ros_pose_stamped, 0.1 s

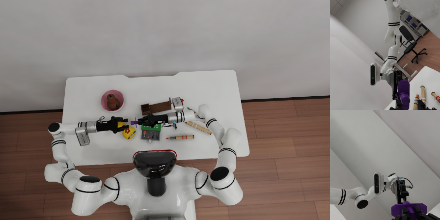R 297 77 309, -8 99 7, 77 11 -63, 16. L 290 151 312, 7 -99 -8, -64 2 -77, 33. Camera 42 -31 1300, 30 -2 -95, -6 -100 0
right_pose: {position: {x: 0.2973, y: 0.0773, z: 0.3094}, orientation: {x: -0.604, y: -0.318, z: -0.285, w: 0.673}}
right_gripper: {position: 0.0157}
left_pose: {position: {x: 0.2903, y: 0.1513, z: 0.3124}, orientation: {x: 0.275, y: -0.682, z: 0.645, w: 0.207}}
left_gripper: {position: 0.0335}

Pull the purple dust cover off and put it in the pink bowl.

right_pose: {position: {x: 0.2973, y: 0.0773, z: 0.3096}, orientation: {x: -0.604, y: -0.318, z: -0.285, w: 0.673}}
right_gripper: {position: 0.0000}
left_pose: {position: {x: 0.2918, y: 0.1375, z: 0.3123}, orientation: {x: 0.274, y: -0.683, z: 0.645, w: 0.207}}
